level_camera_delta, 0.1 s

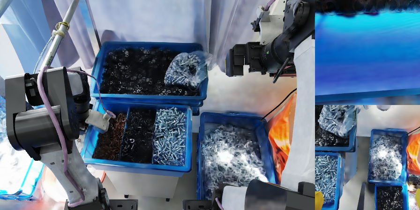R 230 386 358, 2 88 48, 100 -2 0, 94. L -275 700 366, -27 96 -5, -7 -7 -99, 16. Camera 710, 0 83 55, 100 0 0

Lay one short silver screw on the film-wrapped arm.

R500500500 L522442501500498508499
